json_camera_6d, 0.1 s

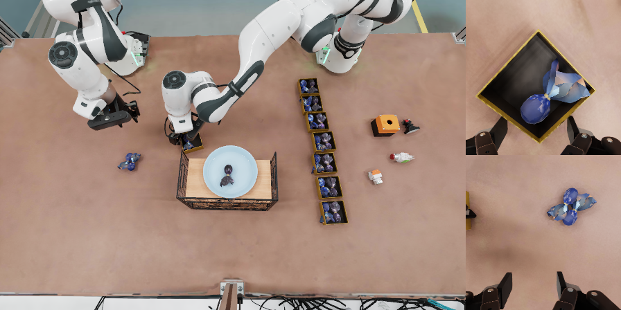R -400 -126 890, 2 35 94, -95 31 -9, 57. L -220 -80 1015, -13 42 90, -45 78 -43, 75. Camera 934, -2 -35 -94
{"right": {"position": [-0.400, -0.126, 0.890], "rotation": [0.321, 0.885, -0.336, -0.947, 0.309, -0.092], "gripper": 0.057}, "left": {"position": [-0.220, -0.080, 1.015], "rotation": [0.883, 0.461, -0.090, -0.451, 0.780, -0.434], "gripper": 0.075}}

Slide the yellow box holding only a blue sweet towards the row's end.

{"right": {"position": [-0.400, -0.126, 0.890], "rotation": [0.321, 0.885, -0.337, -0.947, 0.309, -0.092], "gripper": 0.057}, "left": {"position": [-0.212, -0.075, 1.008], "rotation": [0.886, 0.454, -0.093, -0.447, 0.784, -0.431], "gripper": 0.075}}
